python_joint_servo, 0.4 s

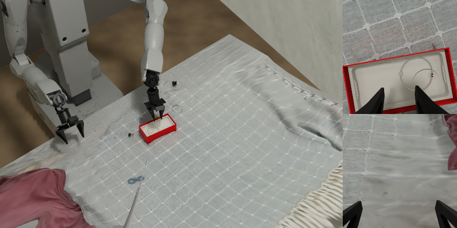R joints 5 -11 -1 104 0 -48 1, 596 -301 121, 77 -9 -63, 2 -99 17, 89. L joints 65 33 -89 -71 101 39 -29, 742 111 118, 43 -15 -89, -30 -95 1, 36. Torso joints -476. Base. Camera 1935 -731 1817, -52 41 -75, 62 79 0
right.servo_j([0.085, -0.184, -0.012, 1.810, -0.001, -0.844, 0.016])
right.gripper.move(0.089)
left.servo_j([1.135, 0.574, -1.559, -1.243, 1.761, 0.680, -0.499])
left.gripper.move(0.036)
torso.move(-0.476)
base.move(0.000, 0.000, 0.000)

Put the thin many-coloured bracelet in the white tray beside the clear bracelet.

left.servo_j([1.115, 0.675, -1.530, -1.313, 1.858, 0.689, -0.596])
left.gripper.move(0.037)
